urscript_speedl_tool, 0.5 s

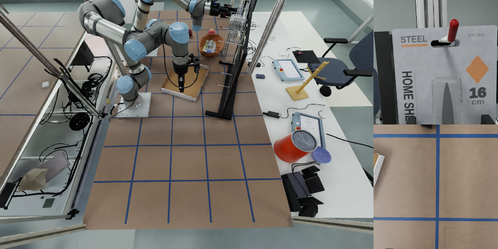R -35 640 608, 0 100 0, 2 0 -100, 88. L 330 523 1169, 96 0 -28, -28 2 -96, 56. Camera 997, -1 87 48, 100 1 0

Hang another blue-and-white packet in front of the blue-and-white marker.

speedl(in_tool([0.000, 0.000, 0.000, 0.00, 0.00, 0.00]), a=5) # right
rq_move(0) # right
speedl(in_tool([0.000, 0.000, 0.000, 0.00, -0.01, 0.00]), a=5) # left
rq_move(0) # left
